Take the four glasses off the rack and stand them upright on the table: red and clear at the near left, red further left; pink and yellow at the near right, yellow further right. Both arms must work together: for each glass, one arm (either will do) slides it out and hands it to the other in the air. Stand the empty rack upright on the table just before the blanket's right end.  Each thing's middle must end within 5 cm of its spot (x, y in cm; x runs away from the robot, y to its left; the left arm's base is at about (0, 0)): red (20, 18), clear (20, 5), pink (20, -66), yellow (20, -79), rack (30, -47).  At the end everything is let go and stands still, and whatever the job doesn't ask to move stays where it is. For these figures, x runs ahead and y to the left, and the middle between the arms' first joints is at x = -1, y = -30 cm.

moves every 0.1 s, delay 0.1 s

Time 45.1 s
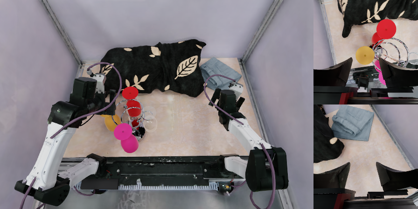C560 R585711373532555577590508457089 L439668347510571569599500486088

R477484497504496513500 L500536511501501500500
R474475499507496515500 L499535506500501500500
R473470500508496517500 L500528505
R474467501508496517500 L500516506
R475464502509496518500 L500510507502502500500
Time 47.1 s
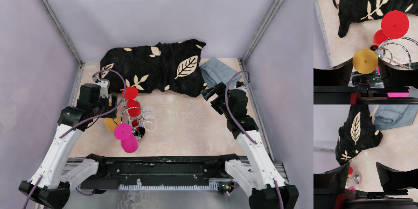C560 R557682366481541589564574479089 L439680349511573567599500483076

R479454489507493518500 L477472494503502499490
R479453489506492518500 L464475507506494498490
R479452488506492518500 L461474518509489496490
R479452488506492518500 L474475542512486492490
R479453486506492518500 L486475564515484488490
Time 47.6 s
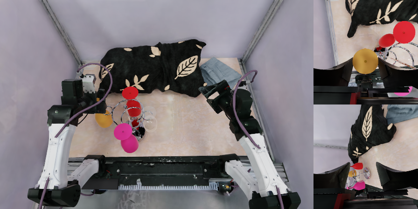C560 R551671363468533589549586486089 L425673353504569572600498497076

R479453485506491518500 L501474579518484482490
R480451485506491518500 L509472585519482476490
R480450485506490518500 L520464577520483470490
R479449485506490517500 L529452568523485467490
R479449485506490517500 L541443554522490463490
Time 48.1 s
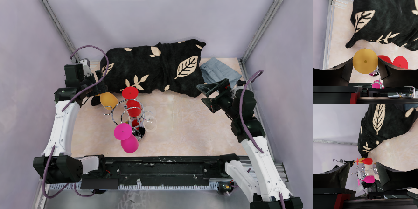C560 R544662359455526586533594489089 L427674380505562578596474515076

R478448485507490517500 L550442543520494460490
R479449485507490517500 L557439527516499458490
R479448486507489517500 L562437516514502458490
R479448486507489517500 L565435502511506458490
R479448487507489517500 L567433493510509458490
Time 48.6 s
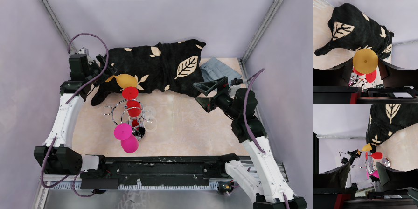C560 R536653355443517580518598492089 L444661390524545586575435513076

R478451487506489515500 L567432480508511457490
R479454488506490514500 L565429470508512457490
R481458491505491512500 L562430459507513458490
R483463492505492511500 L559438452505514459490
R488466493505494509500 L553452450503515462490
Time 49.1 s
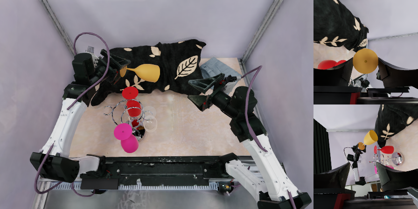C560 R528645352433509573505600493089 L466644380551525582541409502076

R491469493506495508500 L547463450501515464490
R495471495507497506500 L538473455500513469490
R497473496507498505500 L530478459500511472490
R499474495507498504500 L521480469501508478490
R499475496507499504500 L515482476501506483490
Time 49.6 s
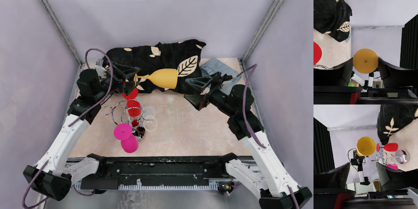C560 R526644352430508571502600491089 L479642364568509573510401503076

R499475496507499504500 L509481485502503488490
R500475496507499504500 L506481490503502492490
R500477497507499503500 L504483492503501494490
R500485498505499502500 L502484493502501495490
R500494499 L502486494502501495490
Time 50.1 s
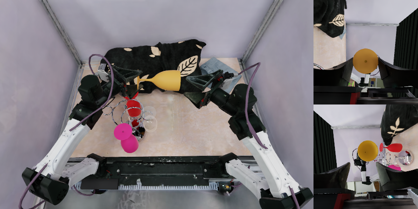C560 R526637351430501571499600497089 L480640362570505571504400503076

L502486494502501496490
R500503500 L502487494502501496490
R500503501 L501490496502500497490
R500503501 L500494498
R500503501 L500497500
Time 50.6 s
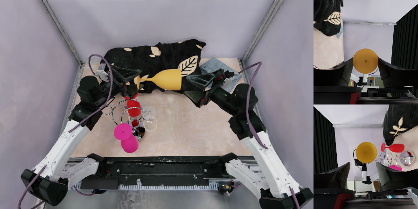C560 R525637351429501570499600498089 L481637360571501570500400501076

R500503500
R500503500 L500502502
R500502500 L500502501
R500502500 L500502501
R500502500
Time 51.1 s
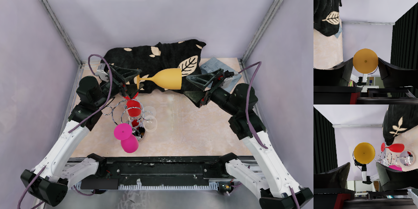C560 R525637351429501570499600498089 L481636360571500571499400501076

R501502500
R501502500
R500502500
R500502500
R500502500
R501502500
R500502500
R493500508501502500500
R486498516502504501500
R473500523502503501500
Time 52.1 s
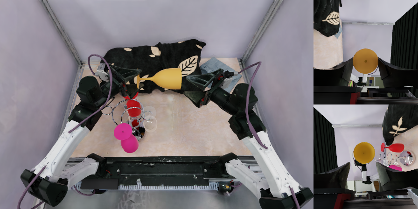C560 R524637351429501570499600498089 L481636360570500571499400501076

R465499528502502501500
R468498528501502501500
R476490524503503501500
R488488515504503502500 L501498498
R495487509504503502500 L501496497
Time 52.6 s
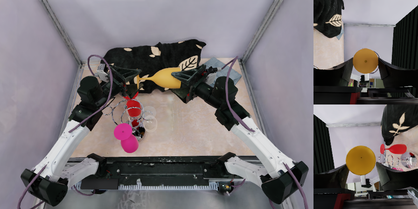C560 R512642360427505568501600494089 L481638361569502572501400502076

R499487506504503502500 L501496497
R500488505504502502500 L501496498
R500488504504502502500 L500496499
R500488504504502502500 L499496500
R500488504504502502500 L499496500
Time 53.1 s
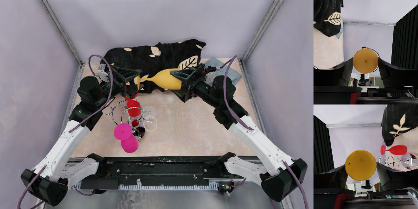C560 R512641360428505569501600494089 L481637361570502571500400502076

R500489503503502502500 L499497500
R500491501503501501473 L499498501
R500494500502500501473 L499498501
R500498500501500500480 L499499501
R500498500501500500483
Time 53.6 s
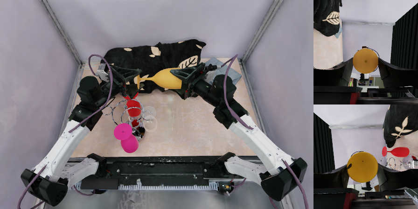C560 R512639361429502571500600497079 L481637361571501571499400502076

R500498500501500500484
R500498500501500500484
L499500500500500501514
L499500501500500501513
L499500500500500501512
hold
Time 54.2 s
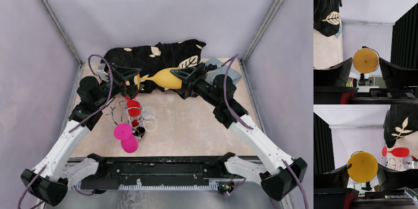C560 R512639361429502571500600498079 L481636361571500571499400501088

hold
L500502500
L501503500
R505507498499499497490 L495506495499503503500
R511513496499497494490 L490510491498505504500
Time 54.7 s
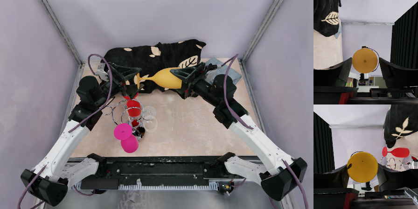C560 R512639361429502571500600498079 L481636360571500570499400501088

R530526499499501487490 L479511488501504509500
R549537501500506480490 L472510487505503514500
R564550502500511473490 L481508481510505520500
R568562500498512468490 L492506476514509525500
R566575498494512465490 L503507470515513528500
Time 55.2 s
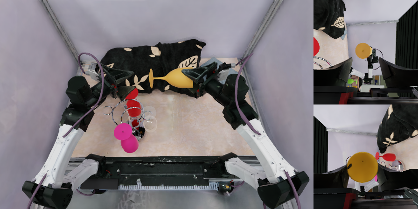C560 R530642363440508580519598504079 L472636357572504569514401492088

R566583498490512464490 L504512469516514530500
R568583495487512463490 L503517467516514530500
R570579492487511464490 L502520466516515531500
R571574487486510464490 L502523464516517531500
R571571484485510465490 L501524463516518530500
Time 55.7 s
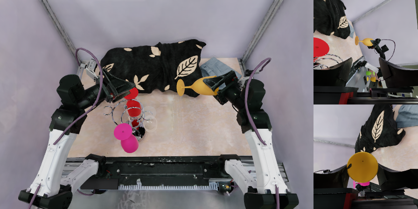C560 R559661365470533589556582489079 L473636345579514560541416465088

R572569479483509465490 L499528463516519530500
R573567477482509466490 L497530462515520529500
R576564473481510466490 L496531463515521529500
R576561471479509467490 L495532464515522528500
R577558468478509468490 L493535465514524528500
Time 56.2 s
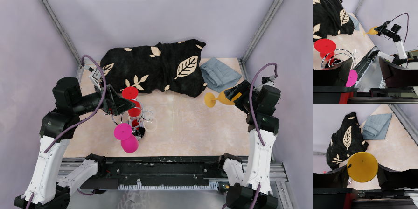C560 R589676359504550586580550467079 L471642333584527548554444437088

R578555467476508469490 L492536467514525527500
R576553465476509472490 L491536469514526526500
R573550465477509475490 L491538471513527526500
R556552469480507482490 L491539474511528525500
R542552475484505487490 L490539478510529525500
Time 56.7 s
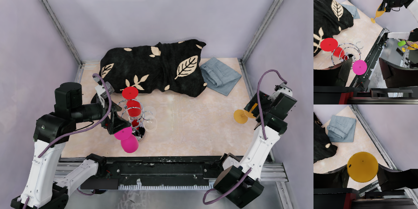C560 R619690348536562570584511447079 L467651323584544533546477414088

R520551482489502494490 L490539483508529524500
R507548486492500498490 L489539485507530523500
R501538490495500501490 L490536488505528520500
R499529492496500502490 L490534490504527519500
R499520493497501502490 L491529492502524516500
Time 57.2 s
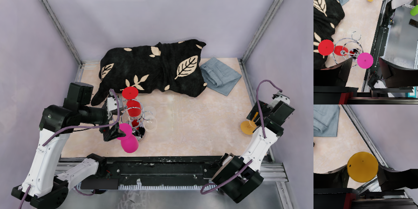C560 R623702345540566564584501446079 L464662320578562513519497402088

R498518493497501502490 L492526494501521514500
R497519491497501503490 L493520494499515510500
R496519490496501504490 L494516493498511508500
R495519490496501504490 L496511492497507505500
R495518491496501504490 L497508491496504503500
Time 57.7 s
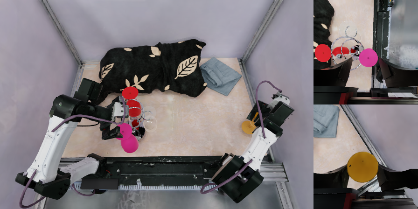C560 R624702345541565564584500446079 L462668322572570503502502400088

R496516491497501504490 L498507492495503503500
R497510494498501503490 L498507492495502502500
R498504497 L498507492494501502500
R497501499 L499506492494501502500
R497501499 L499506493494501502500
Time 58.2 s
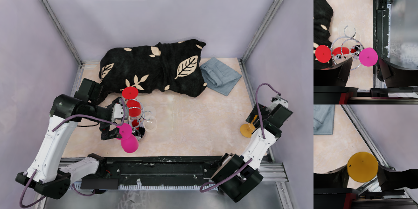C560 R624706343540567562583501445079 L462668321571571501500502400088

R497501499 L499505495495500501500
R497501499 L499503496
R498500500 L500502497
hold
hold
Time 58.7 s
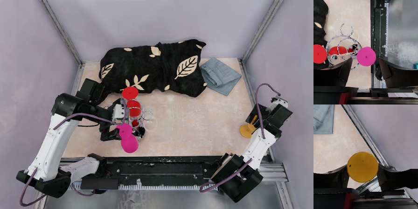C560 R623707342540568561583501445079 L461669320570572498499499400088

hold
hold
hold
hold
hold
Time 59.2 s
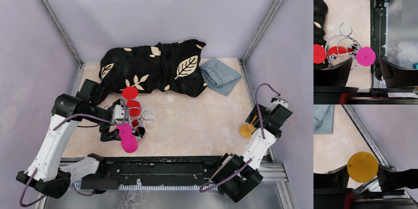C560 R623707342540568561583501445079 L461670319570572498499498400088

hold
hold
R500499501500500500514 L504505503502500499500
R500499501500500500510 L507511505503500499500
R500499501500500500510 L506521503
L504526503502500500500
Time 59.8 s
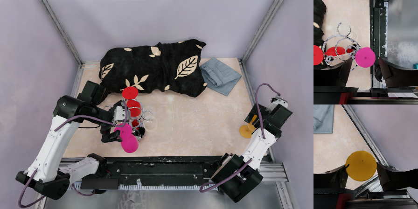C560 R623707342540568561583501445087 L463673318570571497498497400088

R496495495498500502500 L501524504
R490492489496500504500 L500520505
R489472489498500504500 L500513505
R490451491502501503500 L499508505
R484447499506500505500 L500502506
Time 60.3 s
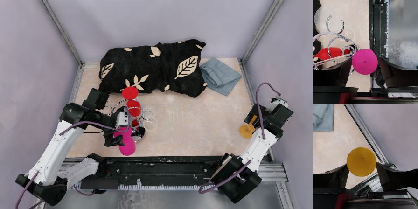C560 R621701340538570560583502445088 L463681318570571497498497400088

R476455503508499509500 L499501505
R465475506508498514500 L499500504
R458486509507497518500 L499500504
R454488512508496519500 L499500504
R455484513510496519500 L499500504
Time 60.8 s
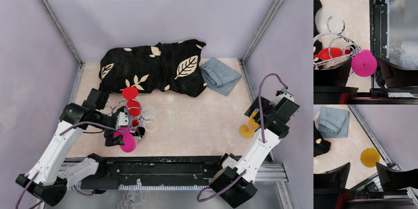C560 R611689344530567569583517447088 L463681318571571497498498400088

R458480513511497519500 L499500504501499501474
R458478513511497519500 L499500503500499501474
R459477512511497519500 L499500502500499501480
R458477512511496519500 L500500502500499501486
R459477510510496519500 L499497499499499501486
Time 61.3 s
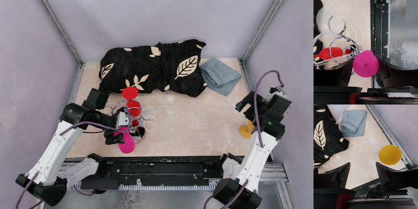C560 R596683349513561578580540455088 L463681319570571498499499400077

R460475510510496519500 L499493497498498502486
R461474509510495519500 L500485494498497501490
R463472509510495519500 L502477492498497501490
R463470509511495519500 L503475483498496500490
R463468510511495518500 L503478474498494499490
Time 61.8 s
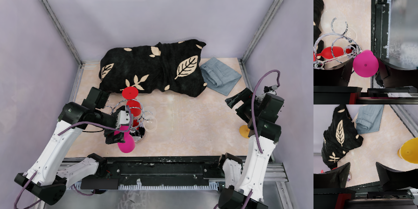C560 R582677351496555584571560464088 L464677318569572500501499400077

R463467509511494518500 L512479466497495494490
R465467508511494518500 L520474463497496489490
R466466507510494518500 L538469470493496481490
R466467506509493519500 L553467479489495476490
R466467505508492519500 L562465495484491473490
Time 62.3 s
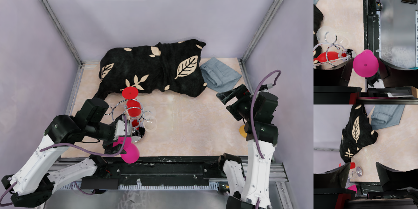C560 R568669353479543587559577476088 L471668302578563495498495400077

R467466504508492519500 L565462505482488471490
R467466503508492519500 L560456523484482469490
R466465501508492518500 L555454534485480469490
R467466501507491518500 L544453549488477469490
R467467500506491518500 L535453560490475470490
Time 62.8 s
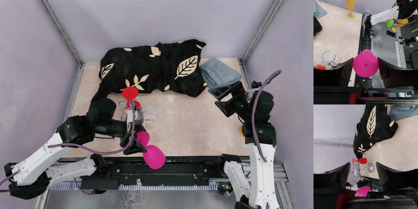C560 R555659353461530587543589488088 L490659306592538499511471405077

R469467500505491519500 L521454573492471470490
R469468500504491519500 L511455577494471471490
R469469500504491519500 L498456579495471471490
R469470500503491518500 L489456578497471471490
R469472501502490518500 L480455574498473469490
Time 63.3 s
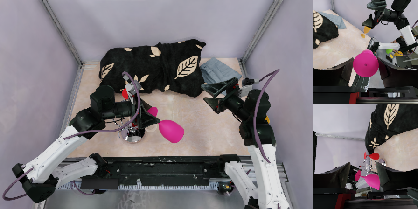C560 R542648351445516582524597497088 L495651334594516531535451420077

R470474502500491517500 L474456570498474468490
R472476503500491516500 L470458562497477466490
R472478502500492515500 L467458554497480465490
R476480502500493513500 L470459539496485463490
R479482502500494511500 L472460527496490463490
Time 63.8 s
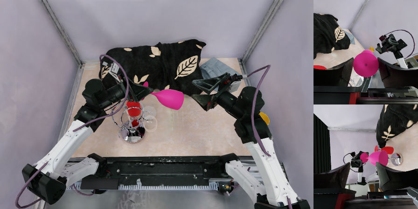C560 R530640349432505573506600499088 L486644358581493558537429440077

R485487504500497508500 L479464512496495464490
R490491505500498505500 L484467503496499466490
R495493505501500503500 L490472496497502470490
R498494505502501502500 L493475493498503475490
R499494504503502502500 L494478494500502481490
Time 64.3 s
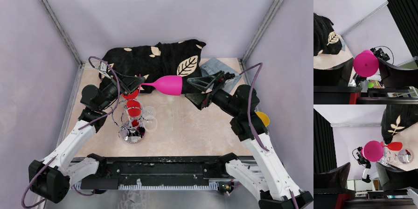C560 R526639349428503569500600496088 L482640361575475562511413452077

R499494505503502501500 L495482495501501486490
R499496505 L495484496503500490490
R500498506 L495488498503499494490
R500497504 L495489499504498496490
R500498503 L496490500504498497490
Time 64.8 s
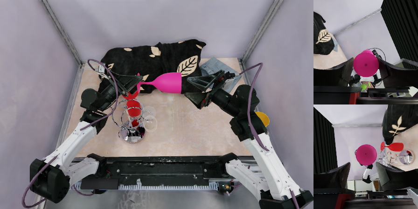C560 R526637350429501570499600498088 L482637360573470561501411454077

R500499502 L496491500504498497490
L496491500504497497490
L496493500504498498490
L497495501503498499490
L498497500
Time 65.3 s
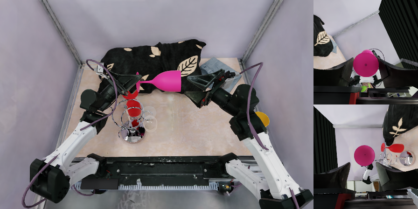C560 R526637351429500571499600498088 L481635360572466561500412452077

hold
hold
hold
hold
hold
